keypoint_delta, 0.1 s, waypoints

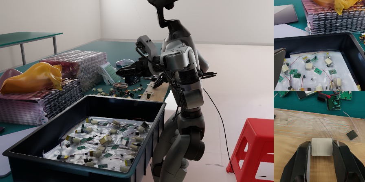R 103 432 1377, -70 71 6, 10 1 99, 21. L -34 189 781, -85 25 46, 47 -2 88, 82. Camera 457, 0 32 95, 100 0 0

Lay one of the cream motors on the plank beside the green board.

R499500499502499521497499480
